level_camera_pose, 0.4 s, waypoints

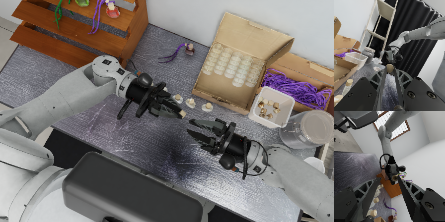R 70 652 108, -91 0 42, 21 -87 45, 46. L 39 642 146, 87 -7 -49, -47 -42 -78, 18. Camera 823, 0 97 23, 100 0 0
R517663277409500542521413545046 L510661286587493451453458422018

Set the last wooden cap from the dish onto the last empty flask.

R517663277409500542521413545048 L510669284578521441450463422011
